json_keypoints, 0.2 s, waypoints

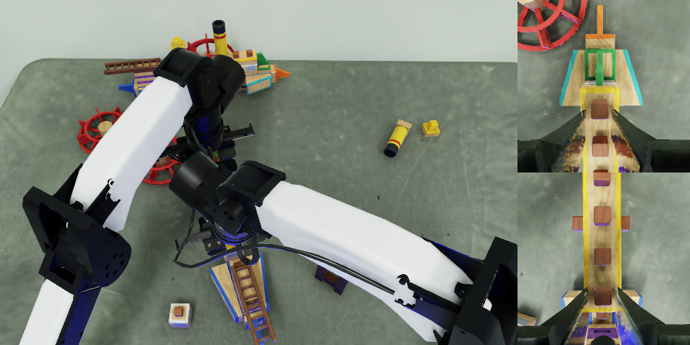R 306 36 112, 31 10 -95, 32 -95 1, 19. L 451 86 113, 15 6 -99, 32 -95 -1, 20. Camera 5 -8 708, 58 0 -81, 1 -100 0
{"right": {"points": [269.2, 24.7, 225.8, 299.6, 54.9, 112.1, 312.2, 17.9, 112.3]}, "left": {"points": [432.9, 79.0, 231.1, 457.0, 67.3, 112.4, 444.1, 104.9, 112.7]}}

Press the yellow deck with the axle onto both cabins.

{"right": {"points": [267.3, 22.7, 209.2, 293.4, 47.7, 93.2, 306.2, 10.9, 94.7]}, "left": {"points": [431.7, 81.2, 212.8, 450.9, 70.1, 93.2, 438.2, 107.1, 94.2]}}
